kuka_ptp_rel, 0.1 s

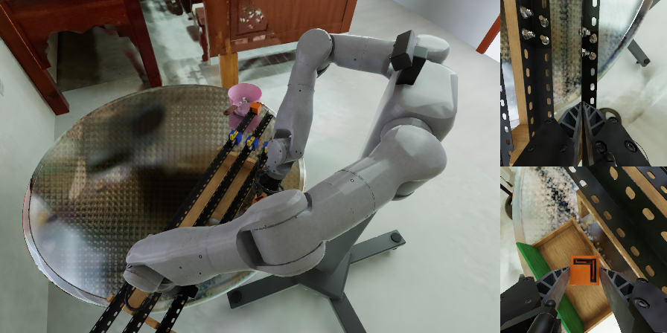R joints -3 -90 -38 -94 127 21 -35, 311 134 55, 19 26 -95, 81 -58 0, 40. L joints -11 -31 61 -55 -32 -18 -55, 389 527 103, -1 -6 -100, -100 -2 1, 2. Camera 120 640 940, 26 -56 -78, -91 -42 0

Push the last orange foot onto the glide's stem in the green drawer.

R: GRIP(0.0)
L: GRIP(0.0)
